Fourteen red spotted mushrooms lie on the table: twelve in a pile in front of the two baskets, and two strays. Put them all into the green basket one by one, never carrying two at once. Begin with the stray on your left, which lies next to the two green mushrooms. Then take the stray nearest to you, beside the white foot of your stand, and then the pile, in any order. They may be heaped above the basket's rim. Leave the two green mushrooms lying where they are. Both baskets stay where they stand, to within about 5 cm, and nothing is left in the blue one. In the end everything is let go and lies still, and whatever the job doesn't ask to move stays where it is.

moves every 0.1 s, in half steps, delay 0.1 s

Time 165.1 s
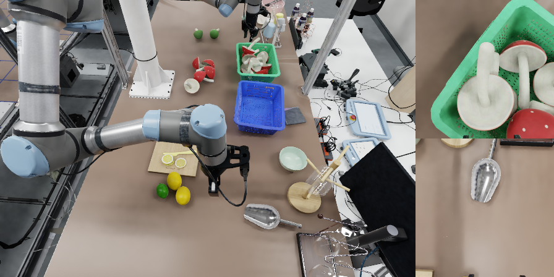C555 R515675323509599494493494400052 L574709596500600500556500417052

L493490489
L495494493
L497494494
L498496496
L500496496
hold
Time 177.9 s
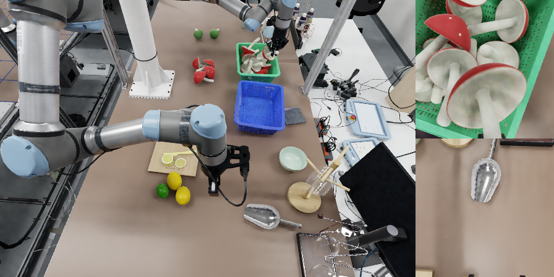C555 R515675323509599494493494400052 L608705547500600500596500530020

L510550501
L508552499
L508550499
L506550499
L504552500
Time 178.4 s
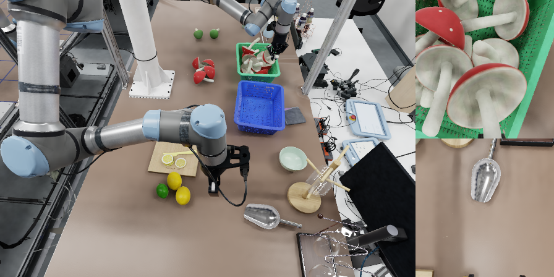C555 R515675323509599494493494400052 L609712547500600500596500530020

L502552498
L500540498
L500538498
L498536498
L498536496
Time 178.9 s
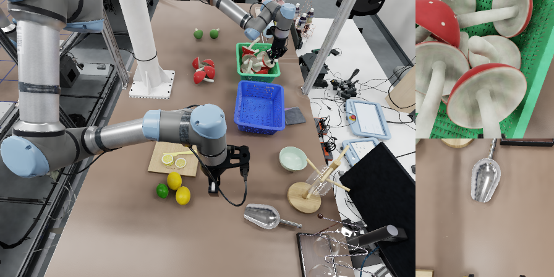C555 R515675323509599494493494400052 L610719547500600500596500530020

L498536496
L498534496
L498532496
L498522496500500500532
L498516496500500500532
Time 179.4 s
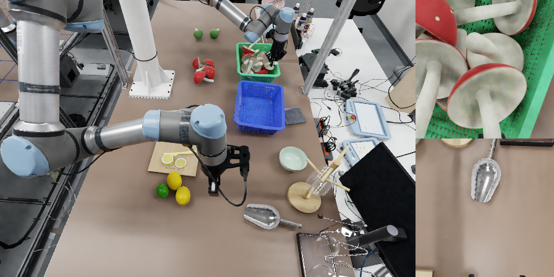C555 R515675323509599494493494400052 L610724547500600500596500530020

L496510498502500500532
L496506498502500502532
L496494498502500500528
L496484498500500500513
L496472498
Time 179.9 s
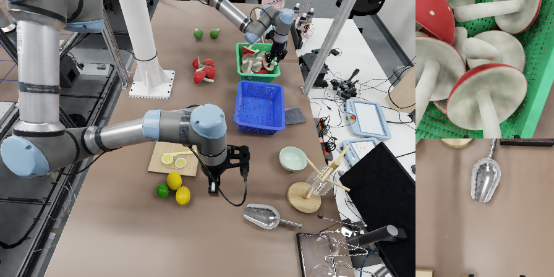C555 R515675323509599494493494400052 L610725547500600500595500530051

L498464498
L498460504
L503460506
L501458506
L501456506
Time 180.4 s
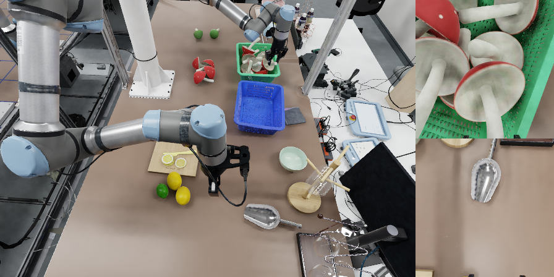C555 R515675323509599494493494400052 L610719546500600500596500530051

L501454506
L501458506
L500458504
L500456504
L498454504
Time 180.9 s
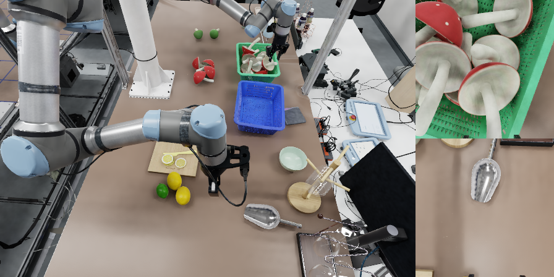C555 R515675323509599494493494400052 L610713546500600500596500530051

L499458506
L497458506
L497458506
L494456505
L494460505
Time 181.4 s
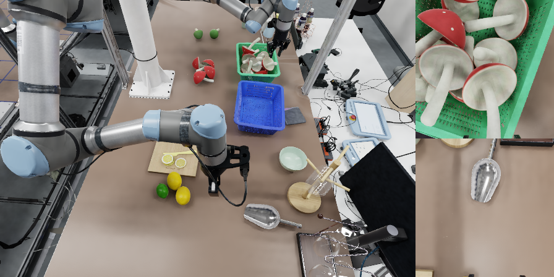C555 R515675323509599494493494400052 L609706546500600500596500530051

L491460505
L487460506
L484458504
L484462504
L478464505
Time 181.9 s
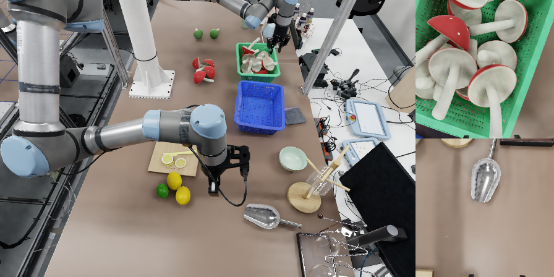C555 R515675323509599494493494400052 L607700546500600500596500530051

L474466505
L470468505
L472472505
L468474504
L466474504
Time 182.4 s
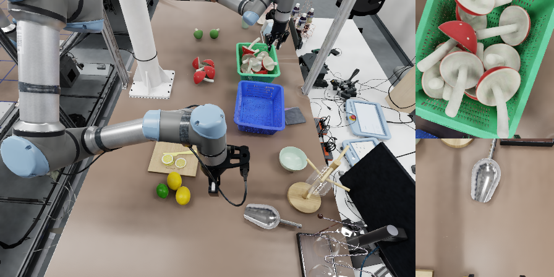C555 R515675323509599494493494400052 L604695546500600500596500530051

L464474504
L464478502
L472486503
L480492502
L488498501
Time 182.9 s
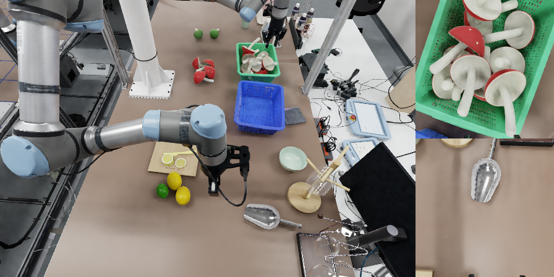C555 R515675323509599494493494400052 L599691546500600500595500530051

L494500503
L496502502
L496504502
L498504502
L498504502
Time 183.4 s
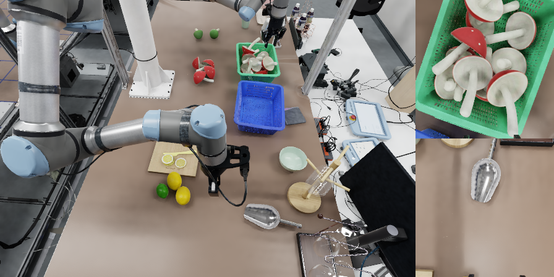C555 R515675323509599494493494400052 L598690546500600500595500530051

hold
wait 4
L479514490502506502500
L420556473507522505500
L329610451512544513500
L227662437516570518500
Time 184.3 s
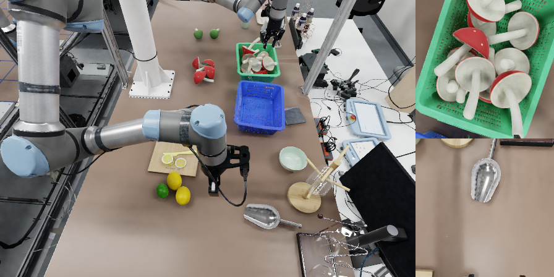C555 R515675323509599494493494400052 L595693545499600501596500527051

L258640447514562517500
L315602463510546513500
L261612469510560515500
L317582481507546511500
L228606485510568517500
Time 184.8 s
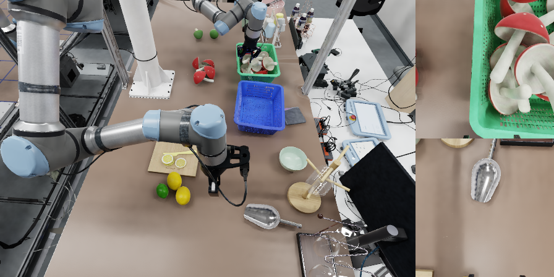C555 R515675323509599494493494400052 L561712538493599509600507498051

L284580491508554515500
L218590502508570519500
L283564505506554515500
L246564517506564517500
L247552527506564517500
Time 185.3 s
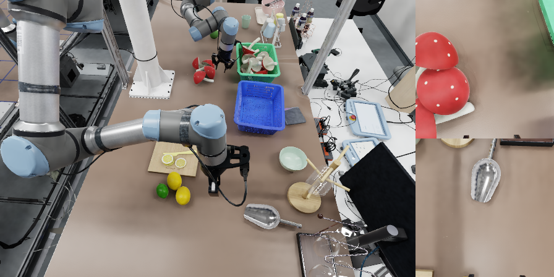C555 R515675323509599494493494400052 L525726537488598516593516468051

L302538525506552513500
L338526525503542512500
L399514518503528508500
L441508511500516504500
L468504506500508502500
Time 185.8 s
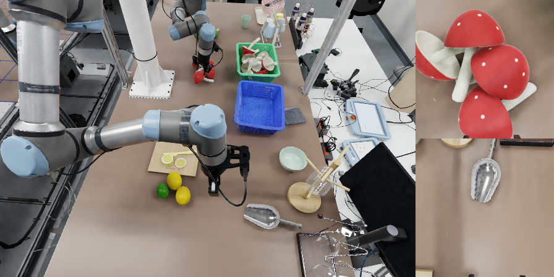C555 R515675323509599494493494400052 L497731540486597521581523446051

L484500504
L492500501
hold
hold
hold
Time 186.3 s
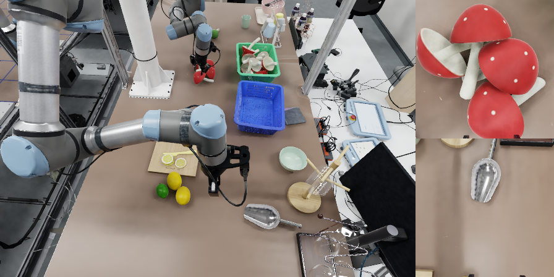C555 R515675323509599494493494400052 L494732540486597522580524444051

hold
hold
L502512500502504502536
L502524500502506502536
L502536500504508504536
L502534496504508504536
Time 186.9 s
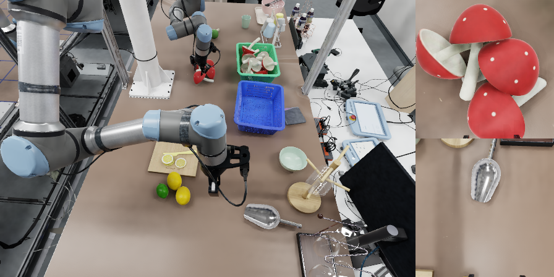C555 R515675323509599494493494400052 L494733541486596522579525444056

L500538498504508504526
L496540502504506504512
L494542505502506502500
L493544509502506502500
L493546511
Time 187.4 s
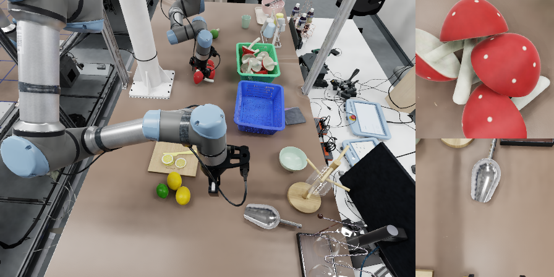C555 R515675323509599494493494400052 L494739541485596525576527441087

L493548513
L493544513
L495540511
L495534509
L497530508
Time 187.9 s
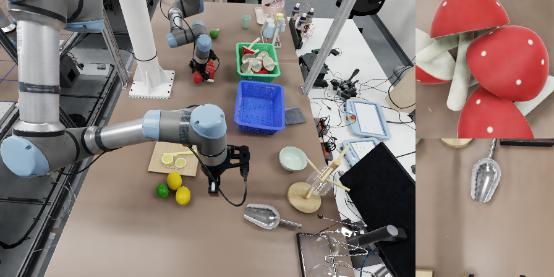C555 R515675323509599494493494400052 L493745542485596526575528440087

L497522506500500500460
L498516504500500500460
L498510502500500500460
L498508502
L500506502502500500460
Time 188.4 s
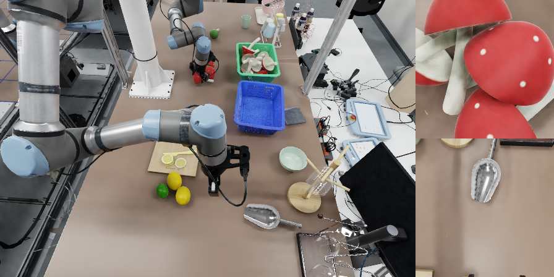C555 R515675323509599494493494400052 L492748543485596526575528440076

L500506502502500500460
L500500500502500500460
L500492496500500500460
L501482492
L501470488
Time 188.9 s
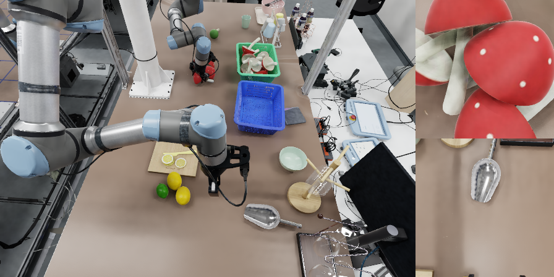C555 R515675323509599494493494400052 L492748543486595526575528440075

L502460484
L504452479
L508450483
L511448487
L511448489
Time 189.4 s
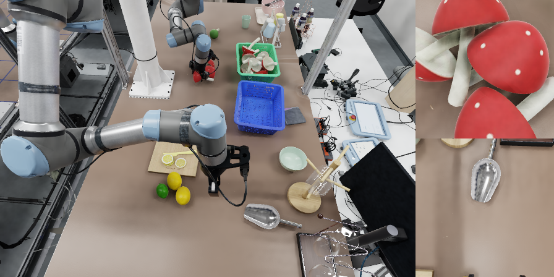C555 R515675323509599494493494400052 L492743542485595526575528440075

L513448490
L515448494
L518448498
L520450500
L522450501
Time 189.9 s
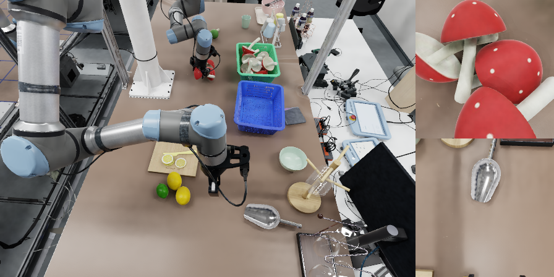C555 R515675323509599494493494400052 L494736541485595526575528440075

L525452505
L527452507
L523460507
L517470504
L512480501
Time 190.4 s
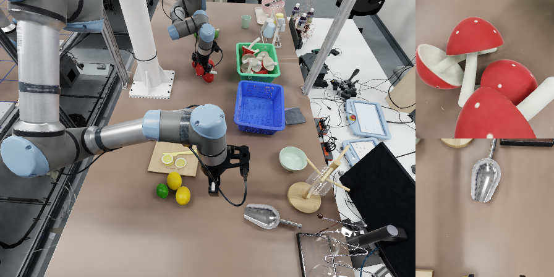C555 R515675323509599494493494400052 L497730542485595526575528440075

L508488499
L506492497
L504494498
L502496498
hold
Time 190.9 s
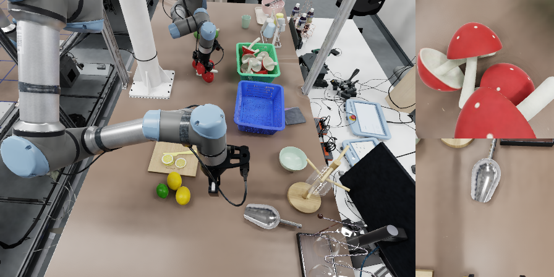C555 R515675323509599494493494400052 L498728542485595526575528440075

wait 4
L504500502
L519494508500506500490
L542486515498512500490
L571474526498522500490
L601462539496530498490
L627448550496538498490
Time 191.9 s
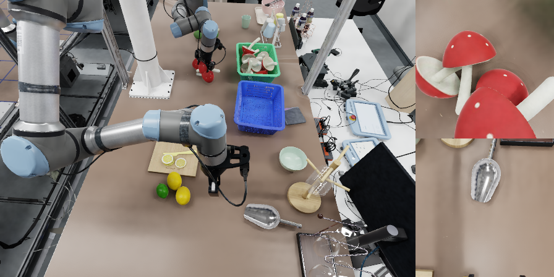C555 R515675323509599494493494400052 L502726543487596526572527436075

L648436563496546498490
L666426576498552498490
L675416587498556498490
L682406596500560498490
L681400602500562498490
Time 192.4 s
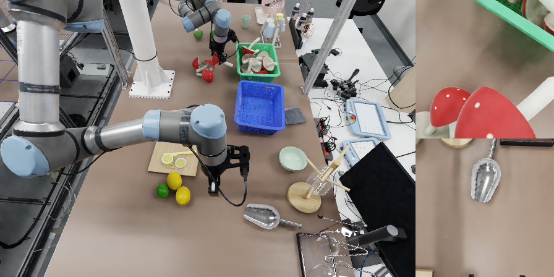C555 R515675323509599494493494400052 L524716552494596526555525420075

L678394608502562498490
L668392611504562498490
L656392611504558500490
L641396607506554499490
L624404598506550499490
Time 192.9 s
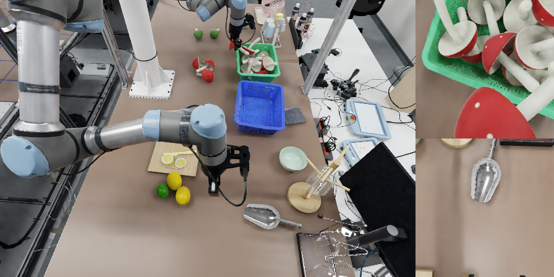C555 R515675323509599494493494400052 L550700567503596527527525407075

L605416589506542499490
L583432575506534499490
L561450555504526500490
L539468538504516500490
L523482524502510502490
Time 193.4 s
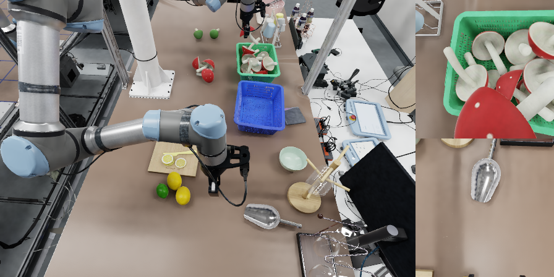C555 R515675323509599494493494400052 L565688579509596528507527404075

L512492515
L505496509
L503500506
L501500506
L500500504
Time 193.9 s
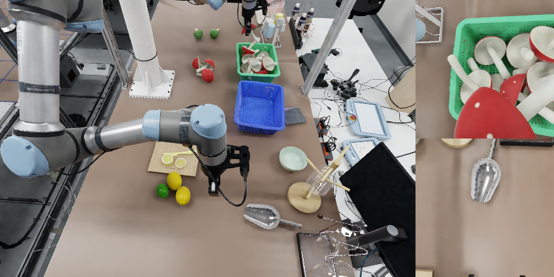C555 R515675323509599494493494400052 L567687581510596528504528404075

hold
L510508503500502500490
L535526510500510500490
L571552520498522500490
L609582536498534500490
L641606556498546500490
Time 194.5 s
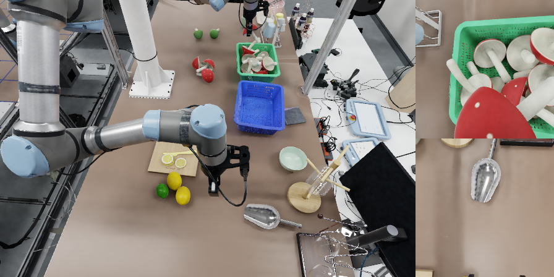C555 R515675323509599494493494400052 L571689582510596528500528404075

L662624576498554500490
L668632593500558498490
L659628604500558498490
L637612603502552498490
L602586585502540498490
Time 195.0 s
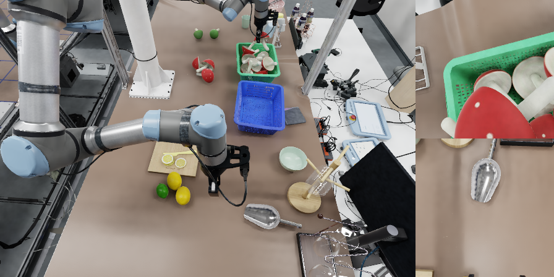C555 R515675323509599494493494400052 L594707593517596523474527407075

L567556559502528498490
L538534536500516498490
L520518518500508500490
L509508509
L504504504
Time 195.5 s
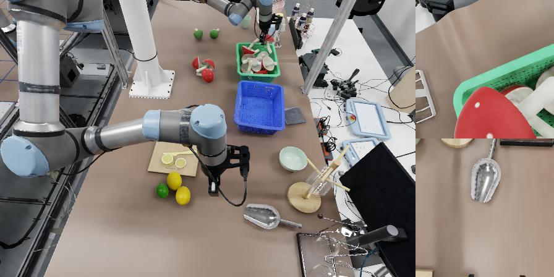C555 R515675323509599494493494400052 L604716602521595521462528412075

hold
hold
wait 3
L500510496
L499522494
L501534494
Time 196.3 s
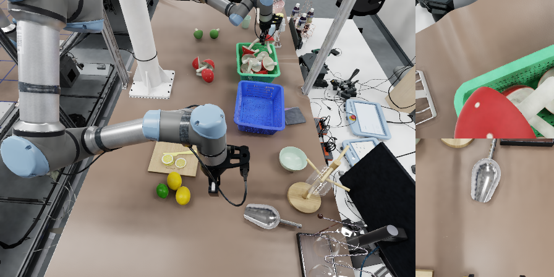C555 R515675323509599494493494400052 L605716603521596521461528412075

L499544492
L499548490
L499550492
L499550492
L499546494
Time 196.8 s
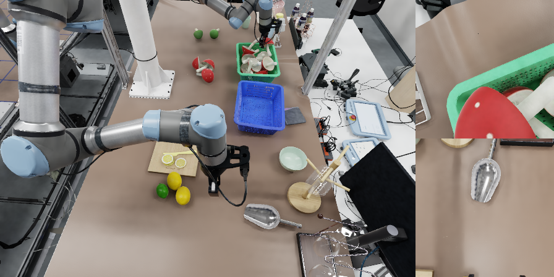C555 R515675323509599494493494400052 L605722602521596521461528412075

L497542494
L498536496
L498532496
L498522496500500500514
L498514496500500500513
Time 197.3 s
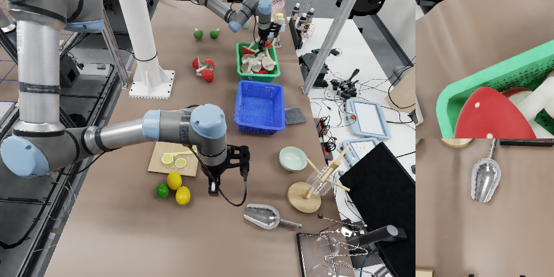C555 R515675323509599494493494400052 L605728602521596521461528412075

L498508496500500500513
L497504494500500500513
L497492494500500500513
L495484494
L493472495
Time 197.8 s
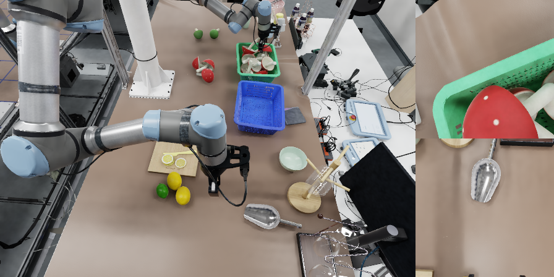C555 R515675323509599494493494400052 L605729602521596521462528412087

L493460493
L493454493
L494450497
L489450495
L487452493
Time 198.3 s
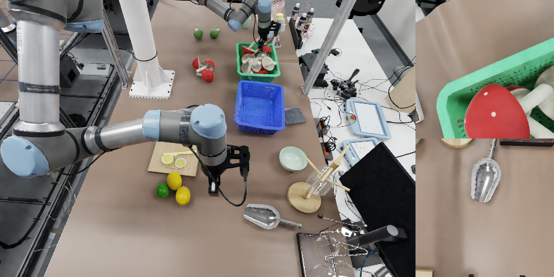C555 R515675323509599494493494400052 L604724601521596521461528412087

L483452494
L483454494
L479456492
L477458493
L475458491
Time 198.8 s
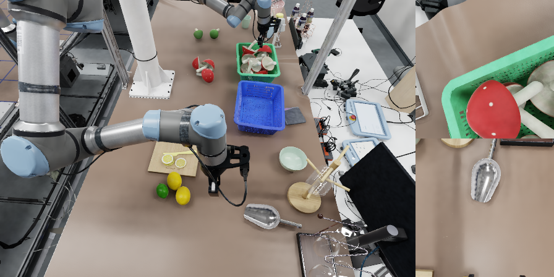C555 R515675323509599494493494400052 L601717599521596521461528412087

L473460491
L471462489
L470464487
L468466486
L466468486
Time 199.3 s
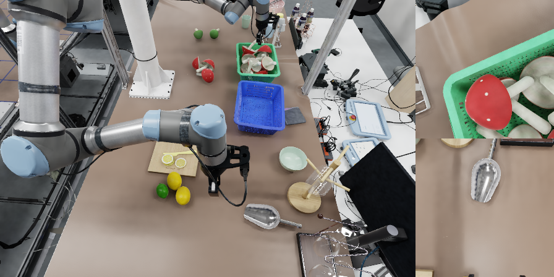C555 R515675323509599494493494400052 L598711597521596521461528412087

L464470484
L464470484
L464472484
L466474484
L475482489
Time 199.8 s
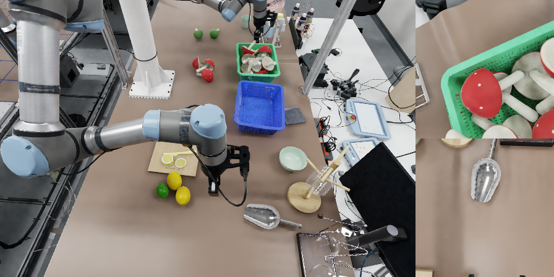C555 R515675323509599494493494400052 L593706594521596521461528412087

L481488494
L490494497
L494498501
L496498502
L496500502
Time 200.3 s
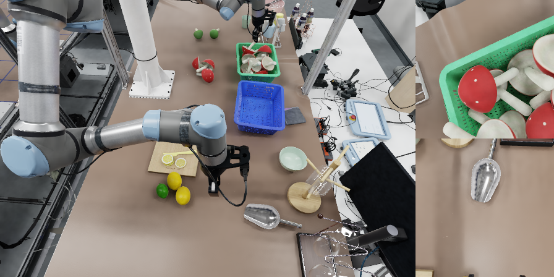C555 R515675323509599494493494400052 L590704593521596521462528412087

hold
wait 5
L486508485502508502500
L442534450505526507500
L376566402510552517500
L298600350513582527500
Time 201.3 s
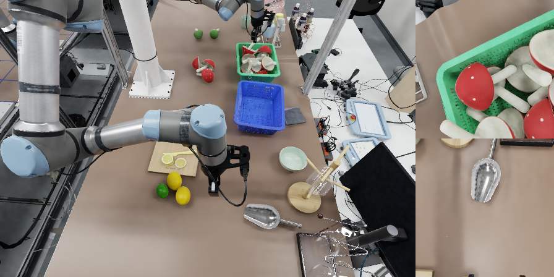C555 R515675323509599494493494400052 L587706591520596521458528414087

L320586370511572523500
L265600348513592529500
L318572388508570521500
L266580370509588527500
L318558404506566521500
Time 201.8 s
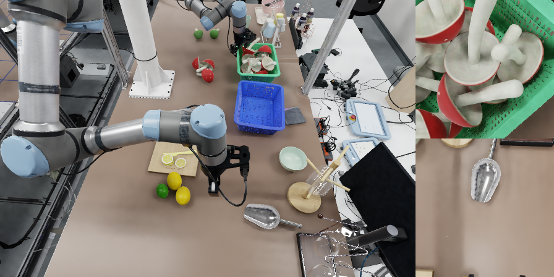C555 R515675323509599494493494400052 L559720571516597520425525439087

L270564390507582525500
L244560391507590527500
L291546413507574523500
L294540423505572522500
L336528442504556518500
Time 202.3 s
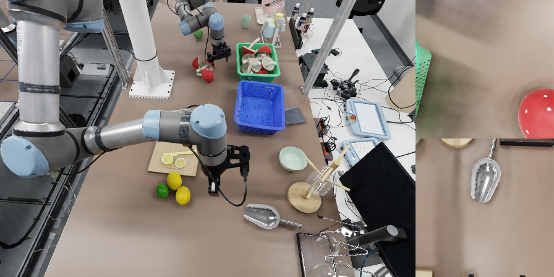C555 R515675323509599494493494400052 L525729555511598517404515476087

L385518461501540512500
L427510476501526508500
L460504486500514504500
L481502494500506502500
L492500497
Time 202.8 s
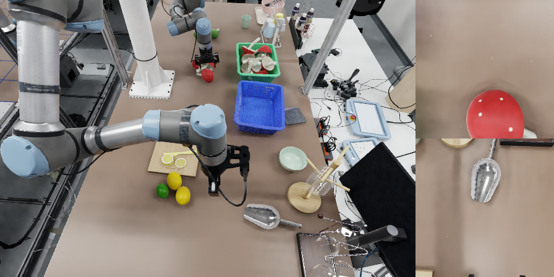C555 R515675323509599494493494400052 L508732549509598517401509496087

L496500498
hold
hold
hold
hold
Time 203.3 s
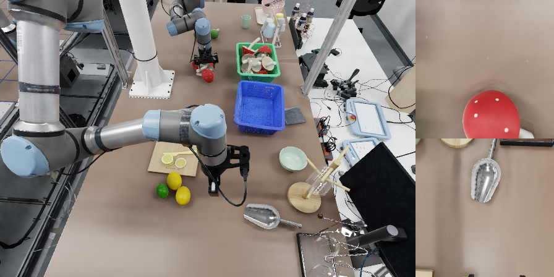C555 R515675323509599494493494400052 L507732549508598517400509497087

L502510500498502498500
L502522500495502494500
L502534498493502493500
L500542500491502491500
L502548502491502491500
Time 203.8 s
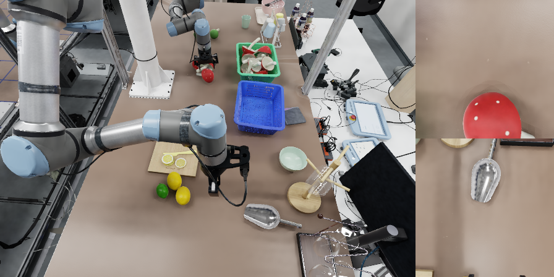C555 R515675323509599494493494400052 L508734548510598515401511497087

L504550504491502493500
L506550503493502493500
L507550505493502493500
L507546505495502494500
L505542506
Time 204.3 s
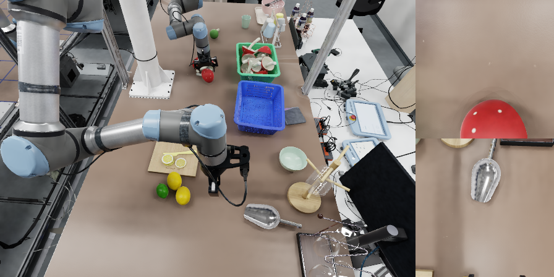C555 R515675323509599494493494400052 L508740548514598510401515498087

L505538506
L505536506
L504532504
L504530504
L504522504500500500460
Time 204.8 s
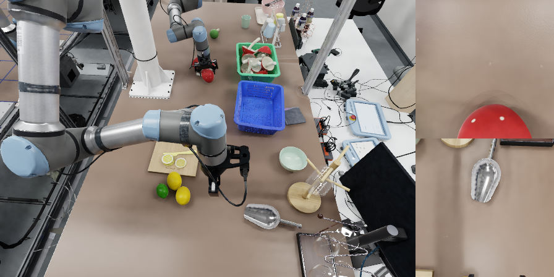C555 R515675323509599494493494400052 L509746549516598509401516499087

L502516504500500500460
L502512504500500500460
L500508502
L500508502500500500460
L500506502500500500460
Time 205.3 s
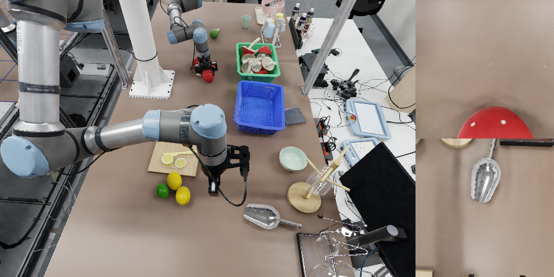C555 R515675323509599494493494400052 L509748549516598509401516499076

L500500504502500500460
L500492504502500502460
L498480504
L498468504
L500456500
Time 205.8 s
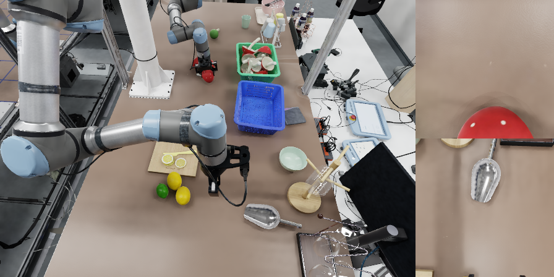C555 R515675323509599494493494400052 L509747549516598509401516499076

L502448498
L504446498
L504446498
L504444498
L502444498
